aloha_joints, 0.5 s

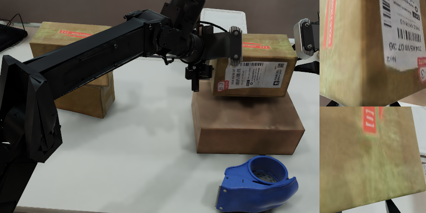R joints -10 128 131 -68 -42 -106, 519 -286 195, 42 59 -69, 84 4 55, 45. L joints -37 133 131 -33 4 64, 511 -92 190, 59 -54 -60, -73 -3 -69, 45. Camera -117 10 623, 73 1 -69, 5 -100 3
[-0.646, 2.328, 2.285, -0.571, 0.069, 1.115, 0.52, -0.180, 2.234, 2.280, -1.190, -0.734, -1.857, 0.52]

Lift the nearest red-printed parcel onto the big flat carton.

[-0.659, 2.325, 2.288, -0.557, 0.098, 1.120, 0.52, -0.169, 2.237, 2.280, -1.205, -0.792, -1.860, 0.51]
